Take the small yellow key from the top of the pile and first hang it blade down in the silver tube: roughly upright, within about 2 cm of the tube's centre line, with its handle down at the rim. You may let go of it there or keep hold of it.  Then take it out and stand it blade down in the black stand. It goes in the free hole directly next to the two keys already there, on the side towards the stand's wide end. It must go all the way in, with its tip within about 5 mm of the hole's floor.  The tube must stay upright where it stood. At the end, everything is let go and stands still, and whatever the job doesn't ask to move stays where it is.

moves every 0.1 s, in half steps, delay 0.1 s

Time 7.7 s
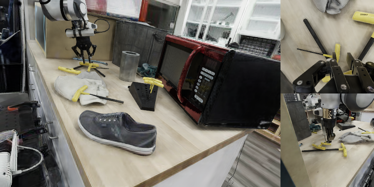C522 R432564492523597503404523487029e390436394

hold
hold
hold
hold
hold
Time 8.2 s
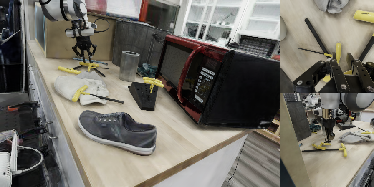C522 R432563492524597503404524488029e390436395

R504518498500498500494
R508530498500498500494
R508534498
R506536498
R506532500
R504526500
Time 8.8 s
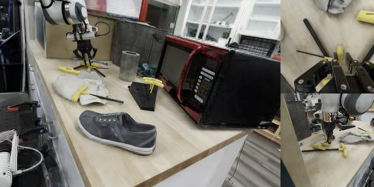C522 R433568492524597503404524487023e392437397

R504522502
R504516502
R504514504
R504514504
R504512504
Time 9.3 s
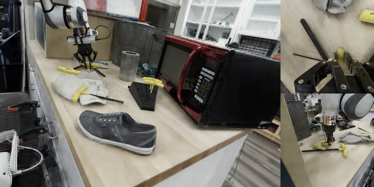C522 R434572492524597503404524487023e394439399

R502510504
R502506502
hold
hold
hold
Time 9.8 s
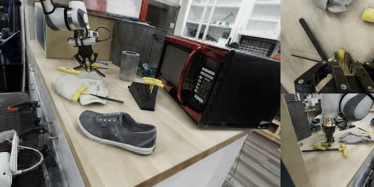C522 R435574492524597503404524487023e395440400

hold
R500500500500500500478
R500500500500500500478
R500500500500500500481
R500500500500500500487
R500500500500500500487
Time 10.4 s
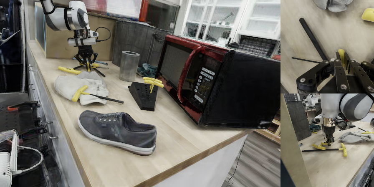C522 R435574492524597503404524487014e395440399

R500500500500500500487
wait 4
R500474500500502502490
R500448500502504504490
R502414498509512518490
R500384492514520529490
R505370484516522537490
R507368480516522539490
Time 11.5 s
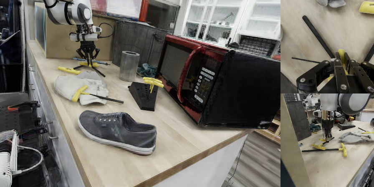C522 R436565495516598508401517496014e393438396

R505380478518522541490
R501392480518522543490
R501402484520522545490
R503408488520522545490
R505410490523520547490
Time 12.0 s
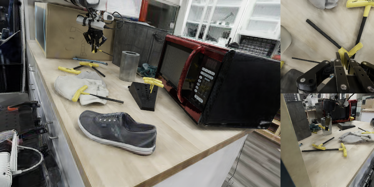C522 R440543494493597521402489518014e390432386

R508412492523520547490
R512414493524520545490
R516414495526520545490
R522416497526522545490
R526416497526522545490
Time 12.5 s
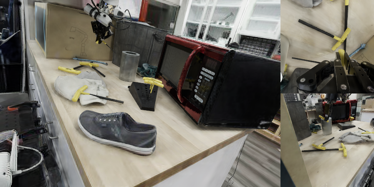C522 R445531493475590535412464530014e390431382

R530418498528522545490
R534420500530522544490
R540424502530522544490
R546428503530522544490
R556434505530522544490
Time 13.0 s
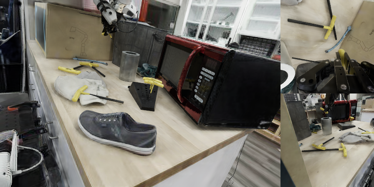C522 R454517491461574555433436539014e394432379

R562438507530522544490
R573442508530524544490
R579446510531524546490
R583452509530524544490
R581458510528522541490
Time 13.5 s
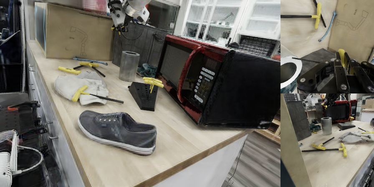C522 R466510490456557570455419538014e401434379

R571464508526518535490
R547468509519510525490
R539470510517508519490
R533470510515506517490
R532468508515506515490
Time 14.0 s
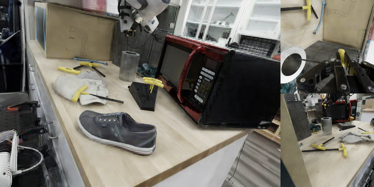C522 R477508490457544579473410535014e409438379

R530470504515506515490
R528472502515504513490
R526474503515504513490
R524474503515504511490
R524474505515504511490
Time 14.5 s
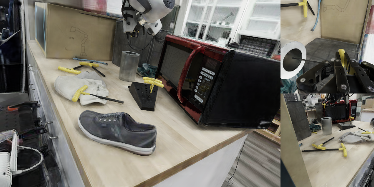C522 R482508490457539581479408533014e413440380

R520474503515504511490
R514472503513502509490
R508472502512502507490
R504472502512500505490
R502472502512500505490
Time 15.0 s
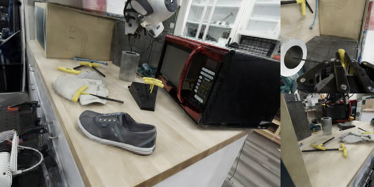C522 R485508491458537583482407532014e415441380

R502472502512500505490
R504478500510500503490
R504486500506500502490
R500494502
R498500504
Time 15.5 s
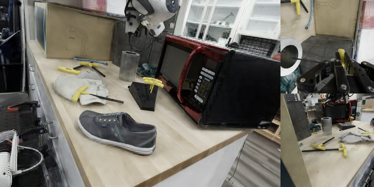C522 R485505490457532584484405528014e415441379

R496502504
R498502504
hold
hold
hold
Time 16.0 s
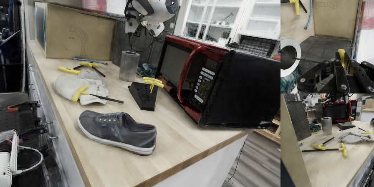C522 R485504491457532584484405527014e416442379

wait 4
R502528494
R503556488
R505584484
R503600480
R501598482
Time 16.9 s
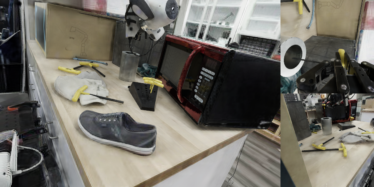C522 R486511490457531585484405527014e418443380

R497568486
R497554490
R495544490
R496540492
R495540490
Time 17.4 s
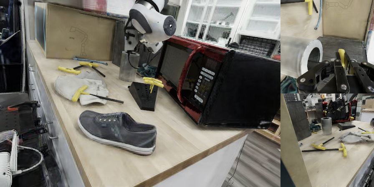C522 R487523488456531584484405526014e422447380

R495536490
R496528492
R496524492
R494522492
R494524492
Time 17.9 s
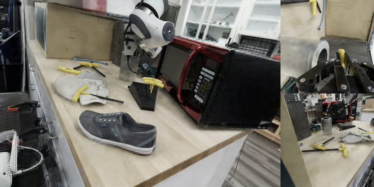C522 R487528488456531584484405526014e424449381

R494520492
R494520494
R494520494
R496516494
R494512494
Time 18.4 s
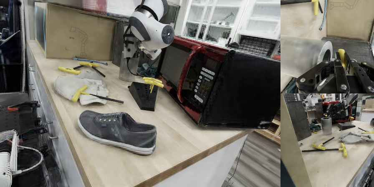C522 R487530488456531584484405526014e425449381

R494510494
R496508494
R496508494
R496508494
R494506494
R494504494
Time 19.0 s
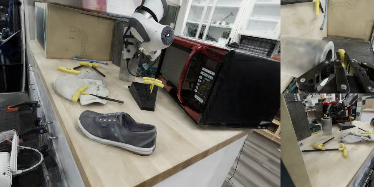C522 R487531488457531585484405527014e425450381

R494502494
R494502494
R494502496
R494500498
R496500500
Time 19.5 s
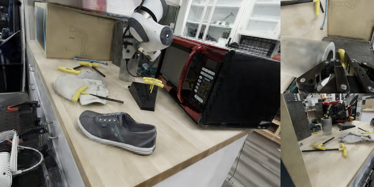C522 R486531487457531585484405527014e424449381

hold
hold
hold
R500498502500500498514
R502498502500500498506
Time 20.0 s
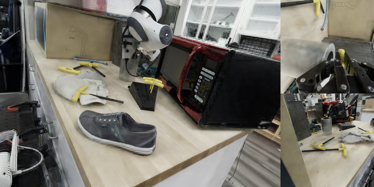C522 R486531487457532585484405528014e424449381

R502498502500500498506
R502506500
R500506498
R502504498
hold
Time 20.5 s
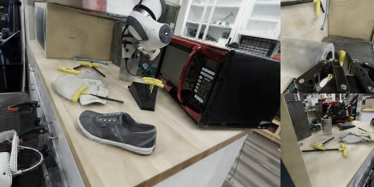C522 R486531487458532585483405528019e423448381

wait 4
R501502490
R501502482
R501502476
R498502472
R493500476492500498500
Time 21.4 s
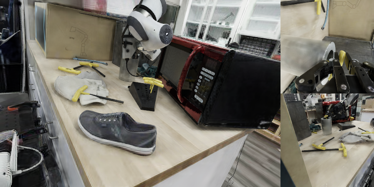C522 R487531486458533585483406528019e423448381

R487498481484502495500
R483492489469504488500
R480490493457506480500
R478490497447510479507
R478488499445512479507
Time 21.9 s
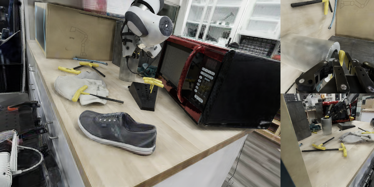C522 R487533484462545581477411539020e419445381

R484484497445512479507
R490484493445514479500
R498482494447514479500
R500482496447516479500
R500484500447516479500
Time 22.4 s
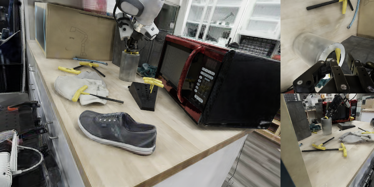C522 R486532484476575562468434567028e409439384

R502486504449516479500
R505486510451516479500
R509486514451516477500
R513488515451518477500
R515490517451518477500
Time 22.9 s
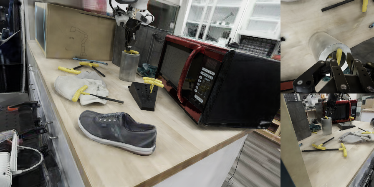C522 R486532484491593535465464586028e403437387

R515494519451518477500
R517498519449518479500
R521500519449518479500
R523502521449518477500
R525502521449518477500
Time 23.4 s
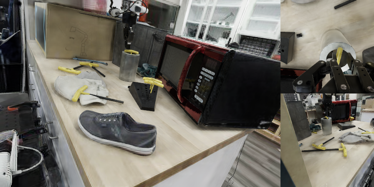C522 R486531485508600505468498595028e402440395

R525502521449518475500
R527502521449518475500
R527500521448518473500
R527500521448518473500
R527500521448518471500
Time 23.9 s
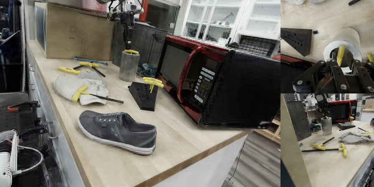C522 R487532485521594472476532591028e403449408

R525498521465514478500
R521498521479512483500
R519496515491510490500
R516490507496508492500
R510488503498508494500
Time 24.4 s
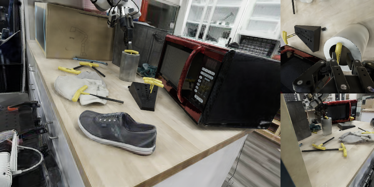C522 R490534488528585455483550585028e405460419

R506488502498506496500
R502494504498506496500
R500500504
R500504504
R498504504
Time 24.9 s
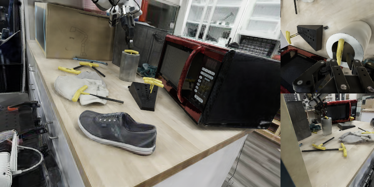C522 R491532488528584453487552585028e405462420

hold
hold
R496498498
R498498498
hold
R498498496
R498498496
R498498496
R498498496
R498498496
R498498496
R498498496
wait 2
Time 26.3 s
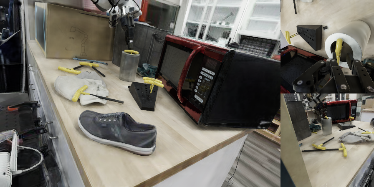C522 R491532488528584453487552585028e405463421

R500502496
R500502496
hold
hold
hold
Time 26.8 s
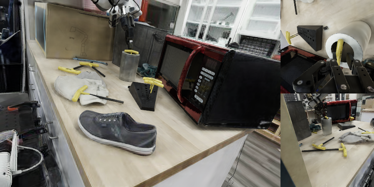C522 R491532488528584453487552585028e405463420

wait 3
R504506498498500500500
R506510492496502498500
R507512488494504498500
R507512490496504498500
R507512490496504498494
